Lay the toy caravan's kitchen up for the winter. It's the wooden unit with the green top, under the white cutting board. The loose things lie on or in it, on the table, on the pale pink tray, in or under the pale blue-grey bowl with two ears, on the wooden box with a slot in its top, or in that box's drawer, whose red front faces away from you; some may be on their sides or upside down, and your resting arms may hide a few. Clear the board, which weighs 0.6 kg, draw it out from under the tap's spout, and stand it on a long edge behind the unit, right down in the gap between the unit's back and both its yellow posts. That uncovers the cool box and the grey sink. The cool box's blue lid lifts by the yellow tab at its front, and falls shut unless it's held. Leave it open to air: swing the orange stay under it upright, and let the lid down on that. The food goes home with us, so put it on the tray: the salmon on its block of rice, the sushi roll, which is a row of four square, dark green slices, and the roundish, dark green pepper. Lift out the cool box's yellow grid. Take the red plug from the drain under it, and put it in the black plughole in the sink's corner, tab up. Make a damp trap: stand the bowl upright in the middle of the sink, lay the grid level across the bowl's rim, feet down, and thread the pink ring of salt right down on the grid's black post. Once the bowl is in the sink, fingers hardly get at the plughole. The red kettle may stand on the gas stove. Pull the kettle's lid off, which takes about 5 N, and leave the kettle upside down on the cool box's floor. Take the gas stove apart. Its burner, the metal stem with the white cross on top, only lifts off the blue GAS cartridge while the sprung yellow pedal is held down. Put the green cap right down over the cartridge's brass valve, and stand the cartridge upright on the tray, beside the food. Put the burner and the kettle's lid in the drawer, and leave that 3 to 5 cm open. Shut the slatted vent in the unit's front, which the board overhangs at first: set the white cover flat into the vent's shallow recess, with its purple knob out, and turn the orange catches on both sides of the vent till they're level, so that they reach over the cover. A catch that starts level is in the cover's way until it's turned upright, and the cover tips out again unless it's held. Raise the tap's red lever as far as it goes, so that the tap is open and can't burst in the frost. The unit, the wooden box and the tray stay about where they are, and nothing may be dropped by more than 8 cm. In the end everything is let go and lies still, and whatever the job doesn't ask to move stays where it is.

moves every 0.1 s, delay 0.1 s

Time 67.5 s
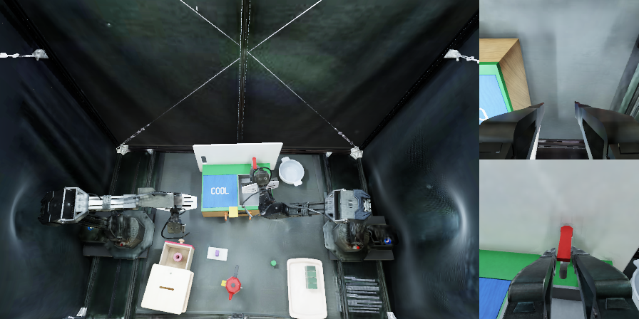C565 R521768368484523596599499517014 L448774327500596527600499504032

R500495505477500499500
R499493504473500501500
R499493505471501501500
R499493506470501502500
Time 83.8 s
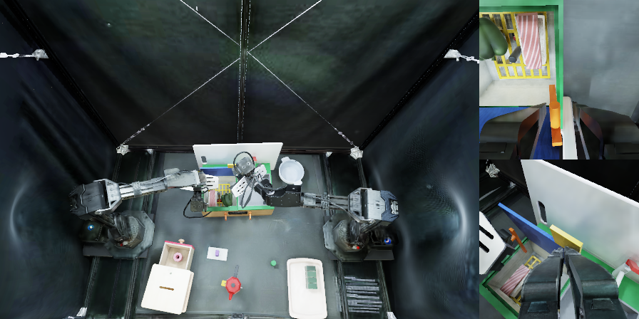C565 R498744354445547569577498563000 L467771347500596527600499504028

L497498501
L498498502
L498498502
L498498502
L497498501
L498498501
L497498501
L497498501
L497498501
L497497492
L498495483
R500500496 L500491472
R501502493 L501488464
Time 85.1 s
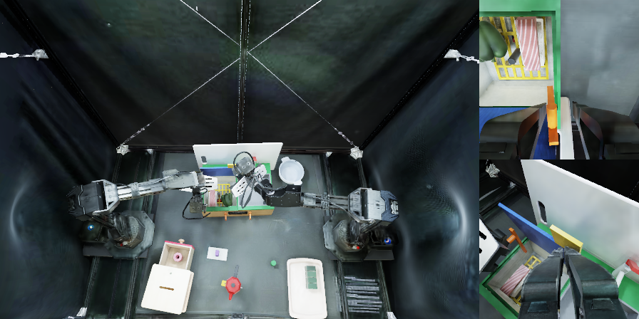C565 R498744354445547569577498563000 L467770344500596527600499505028

R501503489501500501500 L501487466
R500505484 L500489472
R499504482501499501500 L500493484
R499504482 L500496493
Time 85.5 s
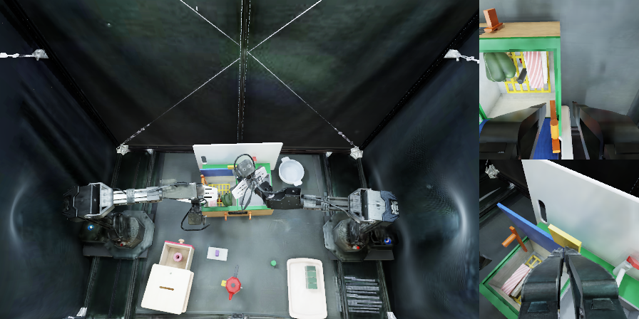C565 R499745352445546570578498563000 L467767333500596527600499503028

R500505483501499501500 L500497499
R500505484 L501497499
R501507481502499502500 L501498499
R501509478502499502500 L501497499
